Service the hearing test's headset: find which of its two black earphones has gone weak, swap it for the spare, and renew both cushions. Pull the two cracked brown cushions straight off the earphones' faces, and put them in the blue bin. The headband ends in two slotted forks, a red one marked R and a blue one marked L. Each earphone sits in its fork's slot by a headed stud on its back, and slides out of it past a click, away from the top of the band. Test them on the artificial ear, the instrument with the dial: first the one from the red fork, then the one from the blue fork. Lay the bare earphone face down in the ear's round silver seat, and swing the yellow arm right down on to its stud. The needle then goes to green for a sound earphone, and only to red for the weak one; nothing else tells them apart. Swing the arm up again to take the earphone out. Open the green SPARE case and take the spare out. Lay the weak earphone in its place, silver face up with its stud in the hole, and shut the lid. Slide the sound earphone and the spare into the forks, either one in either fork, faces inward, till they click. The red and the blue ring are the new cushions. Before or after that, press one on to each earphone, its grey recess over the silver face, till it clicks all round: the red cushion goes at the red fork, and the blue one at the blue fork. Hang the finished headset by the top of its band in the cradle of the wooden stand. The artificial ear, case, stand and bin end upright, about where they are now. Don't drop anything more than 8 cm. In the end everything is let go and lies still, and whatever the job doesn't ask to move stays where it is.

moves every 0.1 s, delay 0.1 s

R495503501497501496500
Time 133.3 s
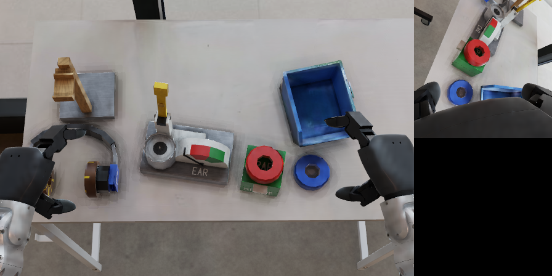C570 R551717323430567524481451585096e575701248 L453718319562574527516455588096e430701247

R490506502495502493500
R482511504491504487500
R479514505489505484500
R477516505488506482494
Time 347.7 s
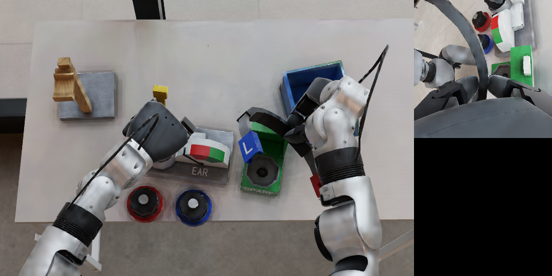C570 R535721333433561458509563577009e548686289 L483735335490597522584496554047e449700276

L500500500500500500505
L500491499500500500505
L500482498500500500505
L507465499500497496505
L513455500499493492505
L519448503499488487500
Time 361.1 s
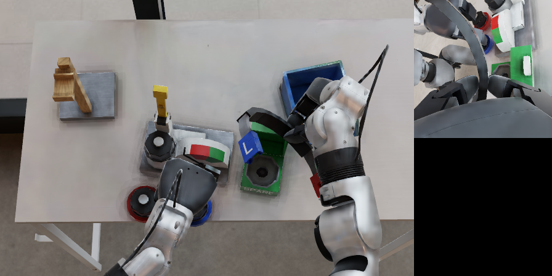C570 R535721333433561458509563577009e548686289 L496745313500600503559497580054e457714260

L501509497
L501506496
L501504496498501500469
L501503496498501500469
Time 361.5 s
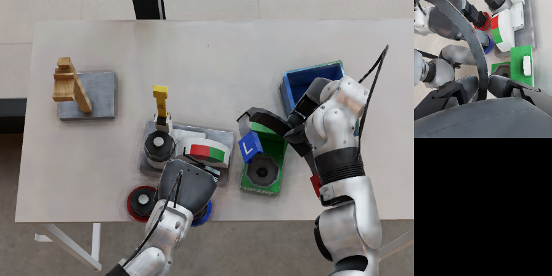C570 R535721333433561458509563577009e548686289 L496747313500600503559497580049e457714260

L501503496498501500477
L501503496498500500485
L501503497498500500485
L500503497498500500485
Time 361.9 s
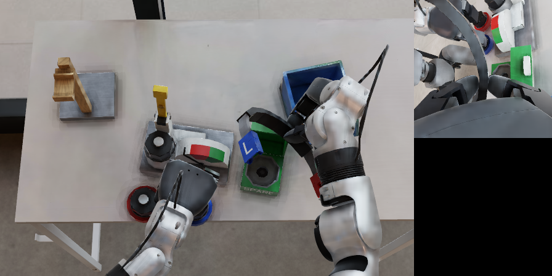C570 R535721333433561458509563577009e548686289 L496747313500600503559497580042e457714260

L500503497
L500503497
L500503497
L500502497
L500502497
L500502497
L500503498
L500502498
R509499499499500496494 L501492497
R519499497498499492494 L501481497
R527498496497498488494 L507470493500502497490
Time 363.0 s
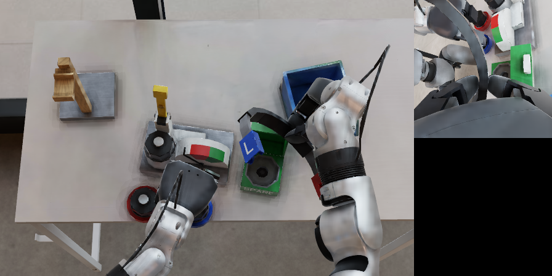C570 R538721332435563457511564576009e549685289 L497746310500600498560502580042e457714260

R530497496497498486494 L513461494503502493490
R530496495497498485494 L516458492503502492490
R521497496498499489494 L511470496503501494490
R520497497498498490494 L512470496503501494490
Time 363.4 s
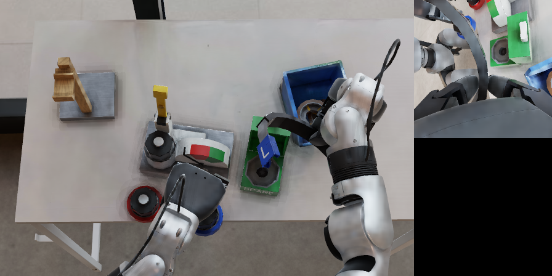C570 R547720331446571454519564575009e551683289 L501735306507600496563499578042e457714260

R523497497498498489494 L515467494503502493490
R530496496497498486494 L519460491503503491490
R522497497498499489494 L513469494503502494490
R519498497498499491494 L513469494503501494490
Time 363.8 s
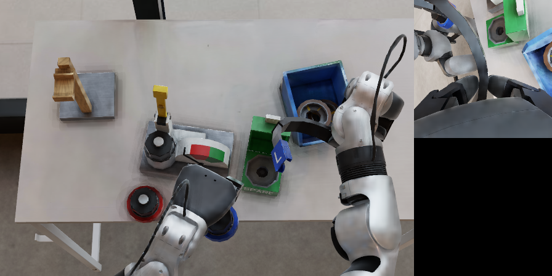C570 R555720330457576451525563574009e553682288 L507726302514599495565495575042e459713262

R519498496497500492494 L514466492503501493490
R522497495497500490494 L518460490503502491490
R516498497498500492494 L512471494503501493490
R511499497499500495494 L512471493502501493490
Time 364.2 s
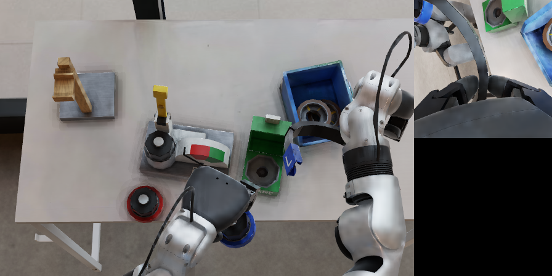C570 R560719329464578449530562572009e554682288 L512716298522597494567490573042e464713264

R506500497 L514468491501501492490
R504500498e502500499 L512473495503501494490e512494511
R504500497499502498494 L511474494502500494490
R504500497 L507482497502500496490
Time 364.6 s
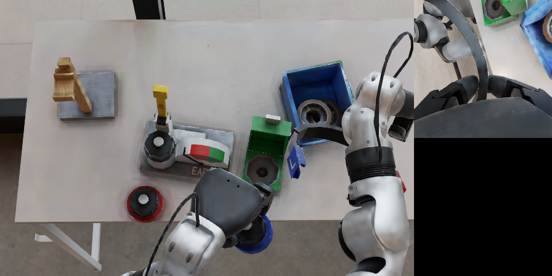C570 R562719329466578448531562572009e555682288 L516708295527596492568487572042e468711267

R503500498e500499500 L505486499502499496490e504495507
R496502497499503504494 L507481499501501493490
R495502498499503504494e500502499 L507482500502501493490e504493510
R489503497500504507494 L511474497500503489490
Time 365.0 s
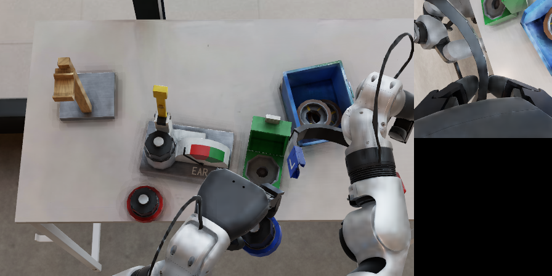C570 R561719328463577448531563571009e555682288 L519702293533594491569482570042e470710270

R491503498500503505494 L507480499500501492490
R482504498501504510494 L508478503499504487490
R472505498501506515494 L506479508499505484490
R463507497501507519494 L506478512499507481490
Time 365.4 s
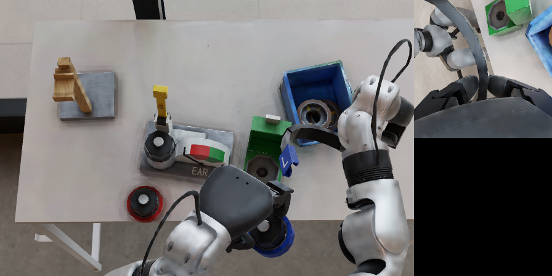C570 R553721327451571450526567570009e554685287 L522696294546588486570474566042e472708271

R465506498501507518494 L503482514499506481490
R473504498502506515494 L501487514499505484490
R478502499501505513494 L501489514499505486490
R481502499501504511494 L501489513499504488490
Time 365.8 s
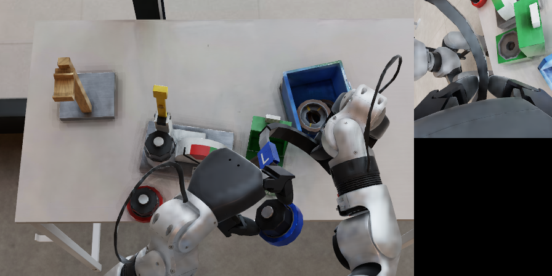C570 R545723326438563454520569569009e554688286 L523692297559579480570464562042e471709271

R484502499500503509494 L500491512499504489490
R488502499500503507494 L500492510499503490490
R490501499501502506494 L500493508500502492490
R494501499501502504494 L500493508500501492490
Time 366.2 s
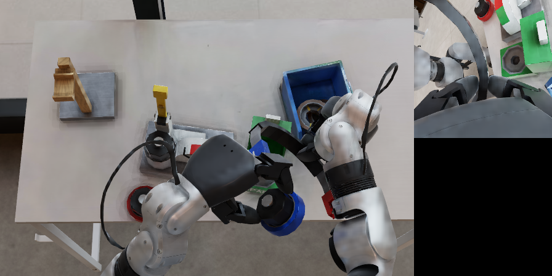C570 R540724325431558457516571569009e553689286 L523690300566571475568457559042e470709271

R497500500 L501492509500502491490
L501492509499503491490
L501492508499503491490
L501493506500501494490
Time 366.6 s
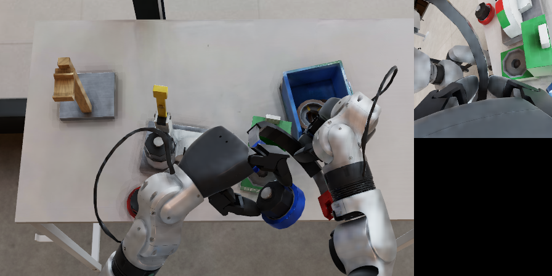C570 R539724325430558457516570569009e553690285 L523689302570565472567453558042e470709271

L501494504501500496490
L501495503
L502495502
L502495502
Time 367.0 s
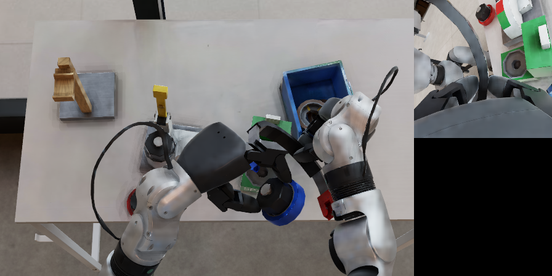C570 R539723325430557457515571569009e553690285 L523689303572563471566452558042e470709271

L502495502
L501496502
L500498501
hold
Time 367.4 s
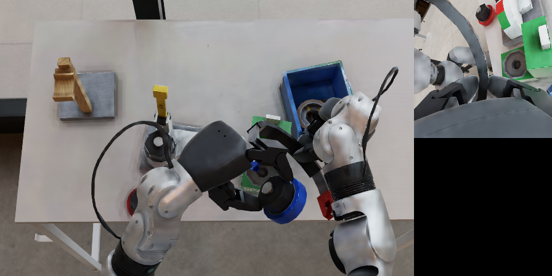C570 R539724325430557457515571569009e553690285 L523688303573563472565451558042e470709271

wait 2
L501502504
L502505507501500498490
L501508509
L500508509
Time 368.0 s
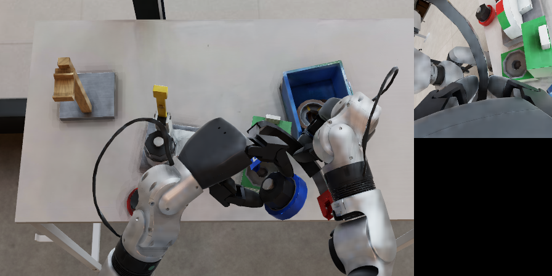C570 R539724325430557457515571569009e553690285 L523689305574562473564449557042e470709271

L498506509
L497504509
L495501507
L494499506
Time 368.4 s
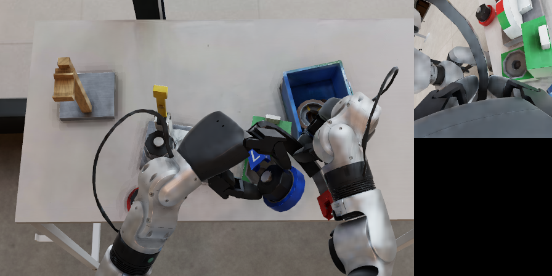C570 R539724325430557457515571569009e553690285 L523691308574562473564449558042e469708272

L495500505
L497501505
L498503507
L498504508
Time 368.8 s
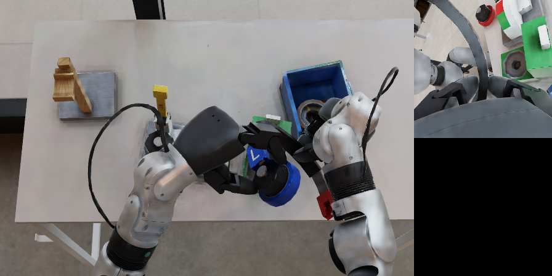C570 R539724326429557458516571569009e553690286 L522691310574562472564449557042e469708273

L498506510
L499506510
L499507511
L499507511
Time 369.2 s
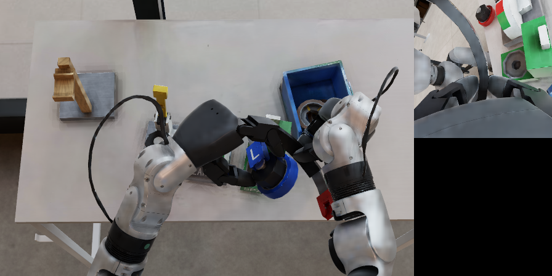C570 R539724326429557458516571569009e553690285 L521693314574561472564449558042e468707274

L499507510
L499505509
L498505509
L498504506
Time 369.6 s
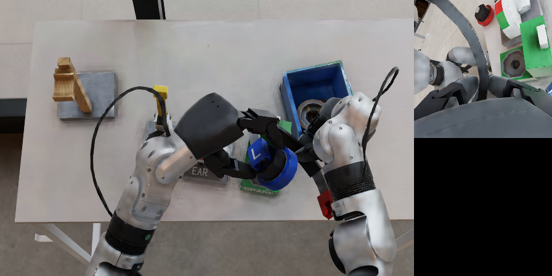C570 R539724326430557458516570569009e553690285 L522694316574561472564448557042e468705275

L498504506
L498506507
L497507508
R498499499 L497506507
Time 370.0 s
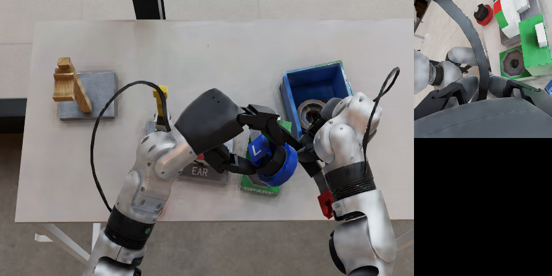C570 R540724326430558459517570569009e553690285 L522695318574561472564447555042e468705276

R497499499 L497506505498498502490
R496498500 L497505504498498502490
R496498500 L497505503498498502490
R496498500 L497505503498498502490
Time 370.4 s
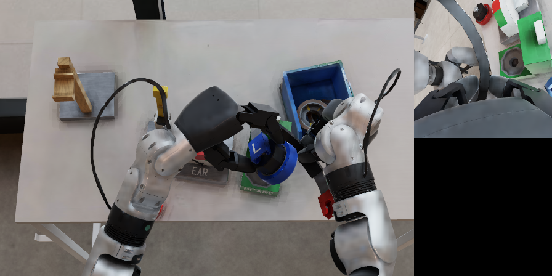C570 R540724326429558459518570569009e553690285 L522695318574561472564447555042e468704277

R496497500 L497504503499498502490
R496497500 L497504503
R496498500 L497504503
R496497500 L497505504
R496497500 L497506506
R496498500 L497508508499498502490
R495498500 L497509509498497501490
R494497499499497501494 L497508507498497501490
R494497499499497502494 L497508505498498502490
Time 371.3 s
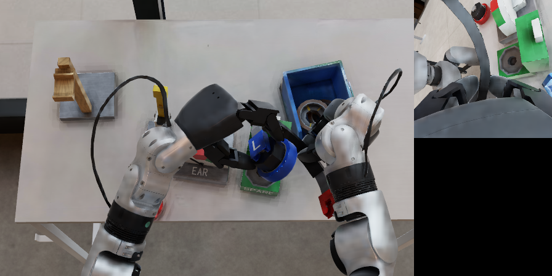C570 R541725326430559460519570569009e553690285 L522696320575560472564446555042e468704277

R493496499499497502494 L497507504498498502490
R493496500499497502494 L497506503498498502490
R493496500500497502494 L497506503498498502490
R493496500500497502494 L497506503498498502490
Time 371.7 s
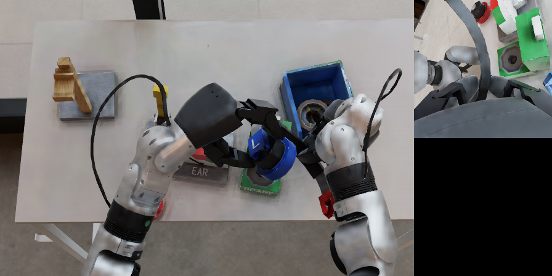C570 R541725325430558459519571568009e553690285 L522696320575560473564446555042e468704277

R493495501500497502494 L497506502498499502490
R493496501500498502494 L497506502498499502490
R493496500500498502494 L496504502498499502490
R493495501500498502494 L494502501498498502490
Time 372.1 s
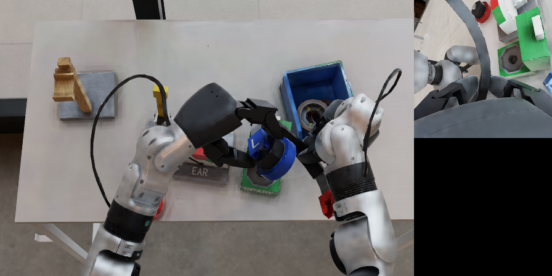C570 R541725325430558459519571568009e553690285 L521696320575560473563446556042e468704277

R493495501501498502494 L492499500498498502490
R494496501 L491497498498499502490
R496497501 L492499499
R498498501 L495500500
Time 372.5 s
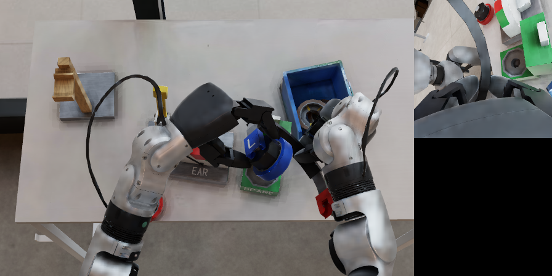C570 R539724325430557457516571569009e553690285 L520695320574561472564448557042e467704277

L497501500
L497502501
L498502500
L497502501
L498502500
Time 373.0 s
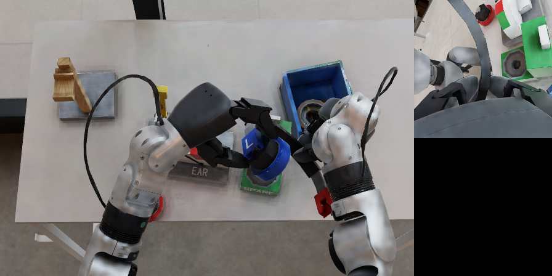C570 R539724326430557458516571569009e553690285 L519695320574561472564448557042e467704277

hold
L498500500
L498498500
L498498500
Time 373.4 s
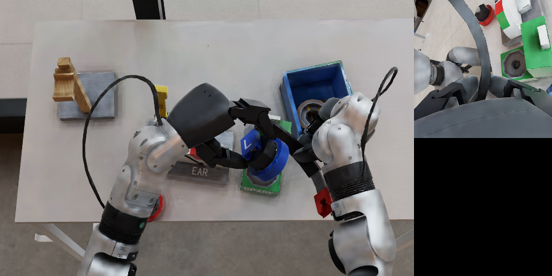C570 R539724326430557458516571569009e553690286 L519695320574561472564449557042e467704277

L499498500
L499498500
L500498500
L500498500
L500498500
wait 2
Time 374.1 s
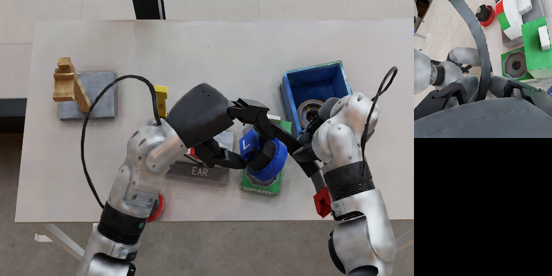C570 R539723325429557458516571569009e553690286 L518695319574561472564449558042e466704277

hold
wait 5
L499499501501500500509
hold
L498498501500500500517
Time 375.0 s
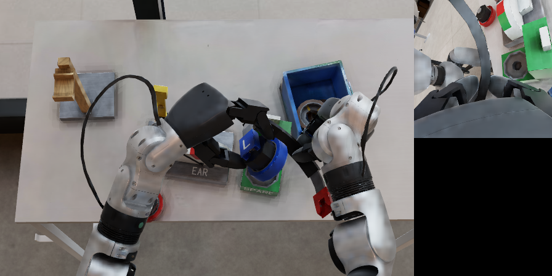C570 R539723325429557457515571569009e553690286 L518695319574561472564449557042e466704277

L498498502500500500516
L499499501500500500511
L501500499500500501509
L501501499500500501507
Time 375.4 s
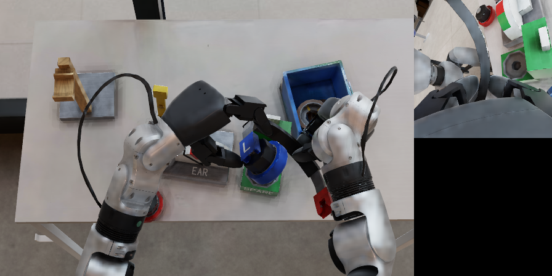C570 R539723326430557458516571569009e553690286 L518694320575561473563448558048e466704277

L501501499500501501506
L494497502499501501505
L487491505499501501505
L476488509500501502505
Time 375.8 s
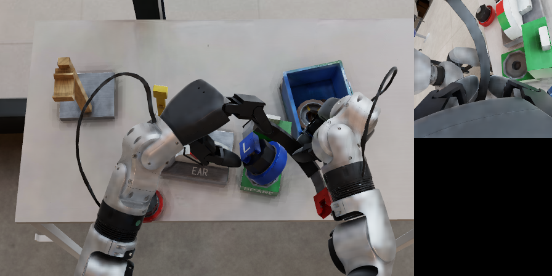C570 R539723325429557458516571569009e553690286 L516692321574561473564448557050e464702278

L470489511501501503505
L468504510503502506505
L471519507504504508505
L473528506505505509505
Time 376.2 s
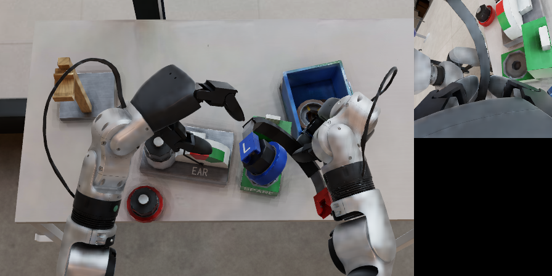C570 R539723325429557458516571569009e553690286 L505692325569568475568451554050e459700280

L481522503503504506505
L480523504503503507500
L477526504505503508500
L472531506505504510500
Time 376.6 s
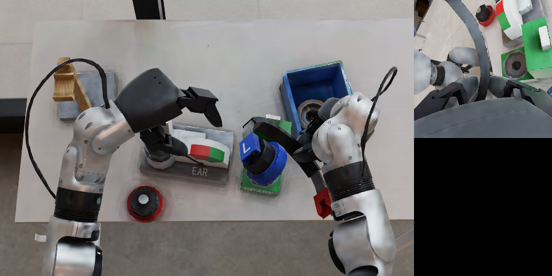C570 R539723325430557458516571569009e553690286 L497701326561575475575455549050e455698280

L481522504504504507500
Re503495501 L482523502505504509505
Re503495501 L479528502506504511505
R497499500 L478528502506504512505
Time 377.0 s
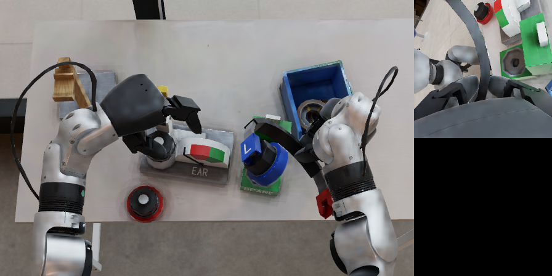C570 R540724325430558458517571569009e553689285 L490710327551583479582461542050e452695281

R496499500 L479530497507505514505
L479533493509506516505
L481534490510507518506
L483534488510507519506
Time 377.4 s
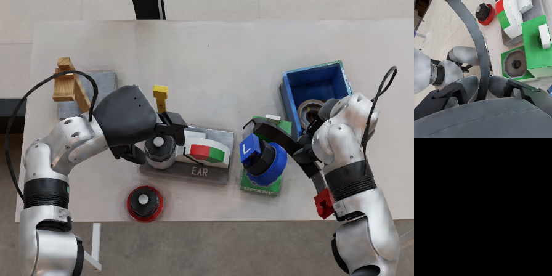C570 R539724325430557457516571569009e554689286 L483721326534593485590473533051e450693281

L490521492507505513506
L491516495507504511506
L492516496506503510506
L490517495506503510506
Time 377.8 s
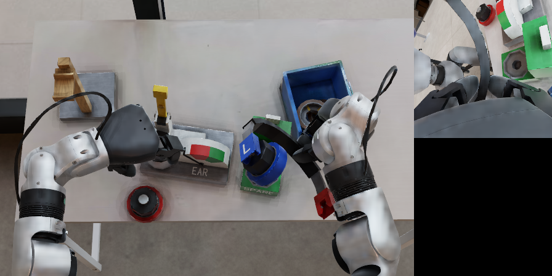C570 R539724325430557457516571569009e554689286 L480728322518598491596485525052e447696278

L492513496505502508505
L493511497504502507506
L494509498504501506506
L494508498503501505505
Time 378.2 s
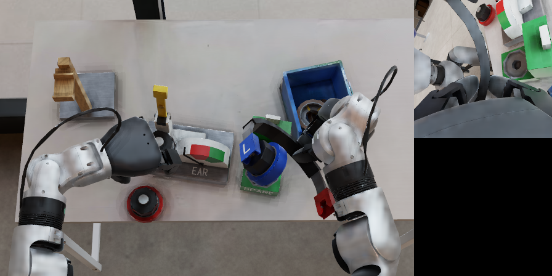C570 R539724325430557457516571569009e554689286 L478732321509600496598492520053e446697276

L494507498503500505505
L494507498503500505505
L494508498503500505505
L495505499502500503505
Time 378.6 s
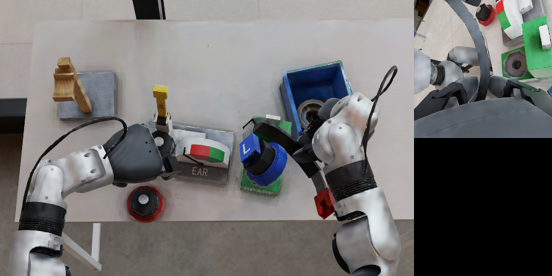C570 R539724325430557457516571569009e554689286 L477735320503600499598497518053e445698275

L496503500501499502505
L497501501500499501505
L497501501500499500505
L497501500500499500505
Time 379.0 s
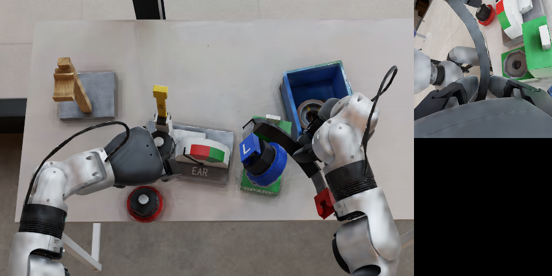C570 R539724325430557457516571569009e554689286 L477736319502600500599498517054e445699274

L497500501500498500505
L498500501500498500505
L499500501500499500505
hold
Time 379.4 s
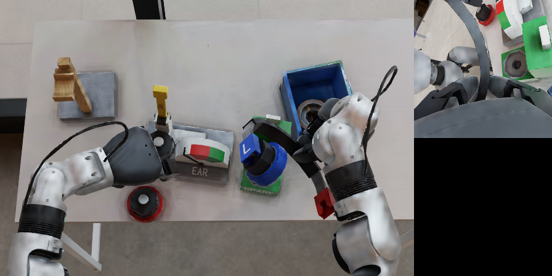C570 R539724325430557457516571569009e554689286 L476736320501600500598499518054e444699273

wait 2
L500507491
L500513485
L501509488
L501508494
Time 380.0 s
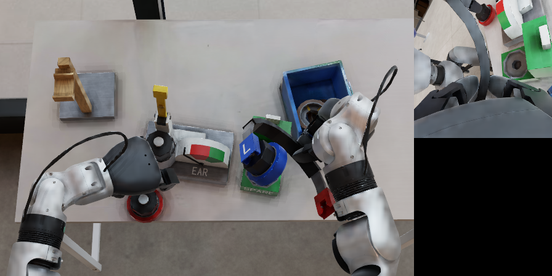C570 R539724325430557457516571569009e554689286 L476739315502600499598498519054e444701270

L500510495
L499513494
L500511494
L501509497
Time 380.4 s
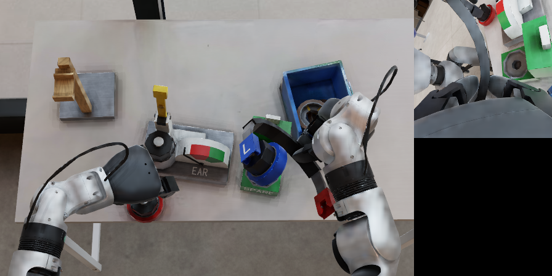C570 R539724325430557457516571569009e554689286 L475743314502600500598498519054e443703269

L502509499
L501510499
L500510499
L501509500
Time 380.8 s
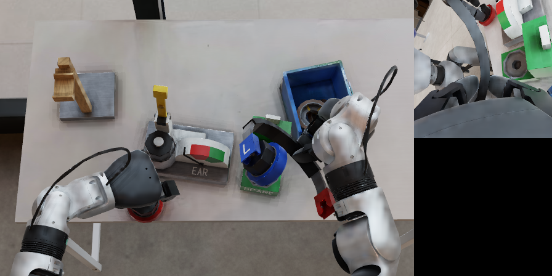C570 R539724325430557457516571569009e554689286 L476745313502600500598498519054e444703268

L501507500
L501504500
L501502500
L502501501500500500469
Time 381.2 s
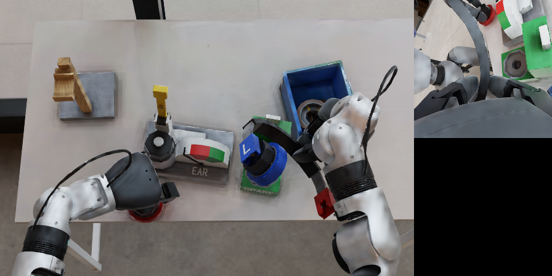C570 R539724325430557457516571569009e554689286 L475747313502600500598498519054e444703268

L502501501500500500469
L501500500500500501477
L500500500500500501485
L501500500500500501485
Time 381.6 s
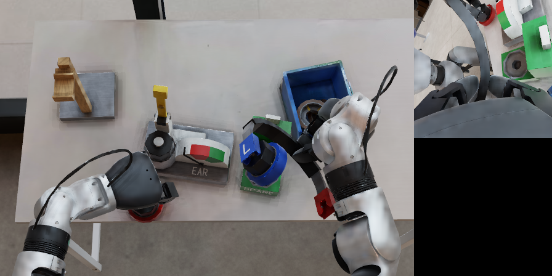C570 R539724325430557457516571569009e554689286 L476747313501600500598499519043e444703269

L501500500500500500485
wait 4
R498495499503498504494
R495490497506496507494
R490482494510494512494
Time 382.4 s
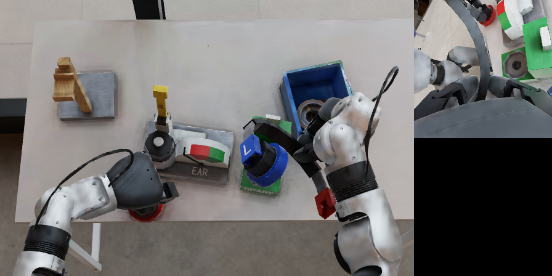C570 R539722325429557458513569572009e556690284 L476747313501600500598499519042e444703269

R486478493513493515494
R485474493515492517494 L501490499
R484472493515492518494 L501481499499500499490
R485471493515492518494 L506475498492499495490
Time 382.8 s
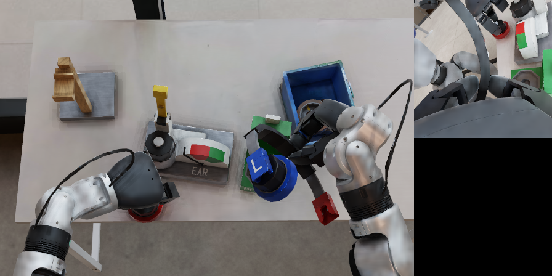C570 R534715322423549459494558581009e560693280 L476745313500600499598500519042e444703269

R486472493516492517494 L509476497486498492490
R487472493516492517494 L512478495481497489490
R487472493516492517494 L512481494480497489490
R486473493516492518494 L513481494479497489490
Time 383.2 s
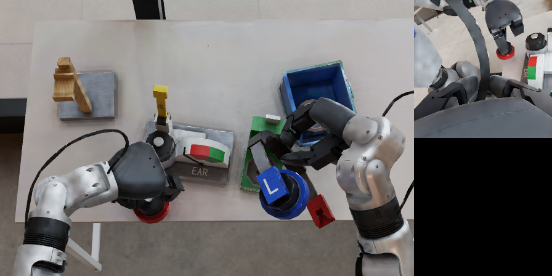C570 R530705320418540460476539589009e562696276 L480738311510597480597495522042e446702272

R487473492516492517494 L513482494479496489490
R488473492515492517494e498509493 L513482494479496488490
R488474492515492517494 L514481495479496488490
R487475491515492518494 L514481495479496489490
